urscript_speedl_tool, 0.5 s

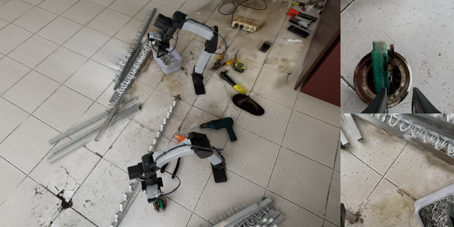R -77 977 1079, -48 87 -6, -12 1 99, 98. L -78 1175 247, 12 80 -59, -98 -1 -20, 25. Camera 1282, 0 85 53, 100 0 0

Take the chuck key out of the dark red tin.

speedl(in_tool([0.000, 0.000, 0.000, 0.00, 0.00, 0.00]), a=5) # right
rq_move(0) # right
speedl(in_tool([0.001, -0.001, -0.001, -0.01, 0.01, -0.01]), a=5) # left
rq_move(192) # left
